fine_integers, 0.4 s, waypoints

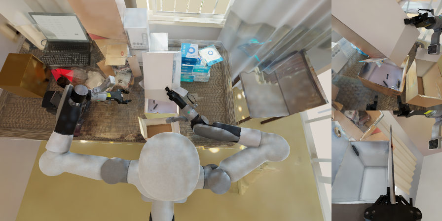R 426 21 418, 67 72 16, -59 38 71, 3. L 404 259 324, 28 -71 -65, -93 -37 0, 49. Camera 80 10 1119, 30 2 -95, 7 -100 0
42610,2067,41767,-128,15487,13307,285,40357,25928,32361,20591,-13953,9532,4901

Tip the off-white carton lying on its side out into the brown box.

42148,2206,42004,-346,15288,13305,0,40351,25919,32350,20583,-13945,9526,4884
